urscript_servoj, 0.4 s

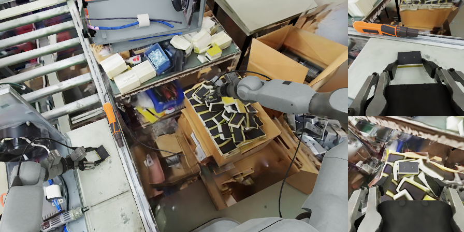R joints 41 39 -106 79 107 -19 -1, 661 -309 6, 54 20 -82, 34 -94 0, 86. L joints -18 -33 76 -59 -57 -8 62, 567 292 14, 19 -68 -71, -97 -26 0, 63. Camera 164 103 1012, 40 -18 -90, -40 -91 0
servoj([0.7114, 0.6750, -1.8504, 1.3827, 1.8671, -0.3358, -0.0099]) # right
rq_move(38) # right
servoj([-0.3165, -0.5817, 1.3308, -1.0336, -0.9939, -0.1339, 1.0876]) # left
rq_move(94) # left

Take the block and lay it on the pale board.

servoj([0.6160, 0.7590, -1.8353, 1.2657, 1.8887, -0.2918, -0.0383]) # right
rq_move(36) # right
rq_move(121) # left
